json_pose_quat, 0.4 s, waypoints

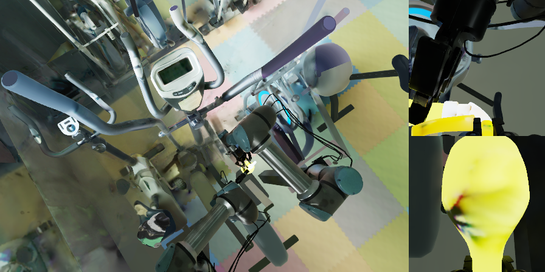R 225 -209 606, -94 -12 -31, 12 -99 0, 31. L 216 -156 688, 17 -99 0, 7 1 100, 14. Camera 366 86 2074, 15 -11 -98, -58 -81 0
{"right": {"position": [0.225, -0.209, 0.606], "rotation": [0.035, 0.808, 0.050, -0.586], "gripper": 0.031}, "left": {"position": [0.216, -0.156, 0.688], "rotation": [0.707, 0.702, 0.083, 0.035], "gripper": 0.014}}

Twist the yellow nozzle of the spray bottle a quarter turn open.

{"right": {"rotation": [0.035, 0.809, 0.049, -0.585], "gripper": 0.000}, "left": {"rotation": [0.707, 0.702, 0.084, 0.034], "gripper": 0.028}}
